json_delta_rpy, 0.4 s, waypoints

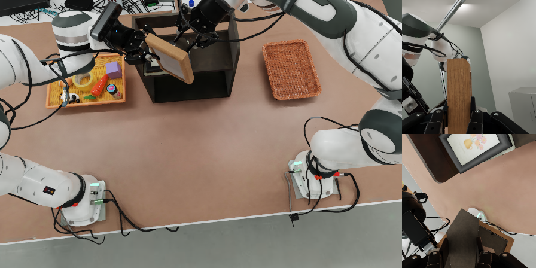R 339 -1 514, -23 69 -68, -44 -70 -56, 42. L 303 71 532, -61 -77 21, -80 58 -18, 29. Camera -145 -13 1113, 30 -2 -95, -11 -99 -1

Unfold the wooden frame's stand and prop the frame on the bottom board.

{"right": {"position": {"x": 1.7, "y": -9.8, "z": 5.4}, "rotation": {"roll": -2.1, "pitch": -0.9, "yaw": -0.3}, "grip": 0.02}, "left": {"position": {"x": 2.6, "y": 3.4, "z": -7.0}, "rotation": {"roll": 1.0, "pitch": 2.6, "yaw": 1.8}, "grip": 0.00}}
